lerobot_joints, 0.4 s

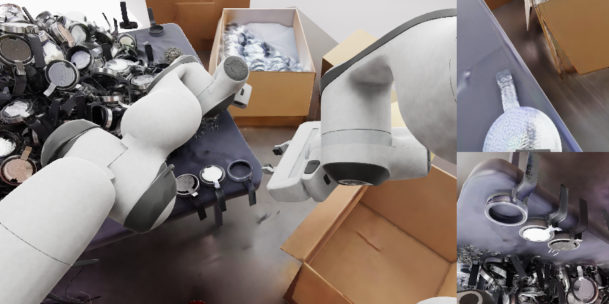R joints -52 -9 69 -153 111 135 84, 421 -116 185, 37 73 -57, -89 46 0, 44. L joints -31 82 23 -43 12 145 16, 812 36 19, 53 25 -81, -10 -93 -35, 0. Camera 32 -32 696, 62 2 -78, 2 -100 -1
{"right_j1.pos": -52.0, "right_j2.pos": -8.8, "right_j3.pos": 68.8, "right_j4.pos": -153.4, "right_j5.pos": 110.7, "right_j6.pos": 134.7, "right_j7.pos": 83.6, "right_grip.pos": 57, "left_j1.pos": -31.1, "left_j2.pos": 82.0, "left_j3.pos": 22.8, "left_j4.pos": -43.0, "left_j5.pos": 11.5, "left_j6.pos": 144.5, "left_j7.pos": 15.9, "left_grip.pos": 0}

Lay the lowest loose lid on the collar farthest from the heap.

{"right_j1.pos": -52.0, "right_j2.pos": -8.8, "right_j3.pos": 68.8, "right_j4.pos": -153.4, "right_j5.pos": 110.7, "right_j6.pos": 134.7, "right_j7.pos": 83.6, "right_grip.pos": 57, "left_j1.pos": -31.7, "left_j2.pos": 79.9, "left_j3.pos": 21.5, "left_j4.pos": -46.7, "left_j5.pos": 10.8, "left_j6.pos": 144.2, "left_j7.pos": 16.1, "left_grip.pos": 0}
